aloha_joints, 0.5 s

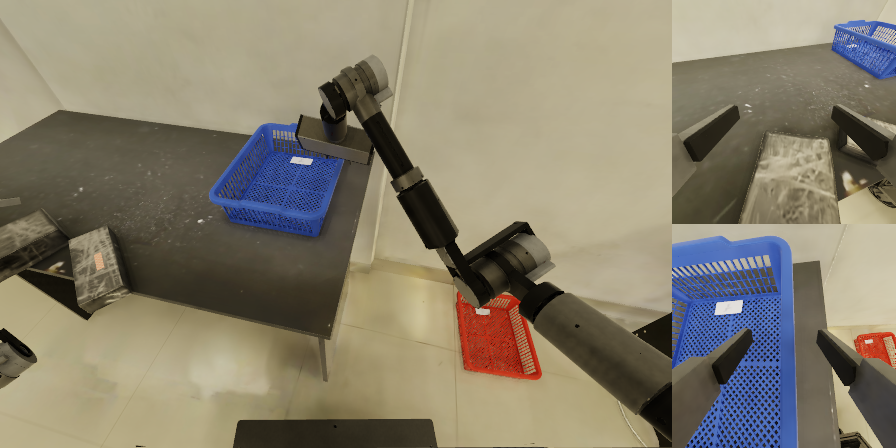R joints 162 -110 -115 -59 -4 99 46, 740 -11 837, 62 -5 -78, -23 -96 -12, 57. L joints -115 -62 45 -103 -65 106 43, 588 681 861, 76 -44 -48, -51 -86 -1, 82. Torso joints 330. Base. Camera 145 1 1262, 67 -1 -75, -1 -100 0
[-2.007, -1.088, 0.786, -1.795, -1.130, 1.857, 0.742, 1.00, 2.826, -1.922, -2.013, -1.038, -0.067, 1.736, 0.809, 0.69, 0.330, 0.000, 0.000, 0.000]

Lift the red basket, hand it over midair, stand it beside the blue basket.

[-2.007, -1.088, 0.786, -1.795, -1.130, 1.857, 0.742, 0.99, 2.883, -1.933, -1.988, -1.024, -0.060, 1.775, 0.795, 0.70, 0.330, 0.000, 0.000, 0.000]
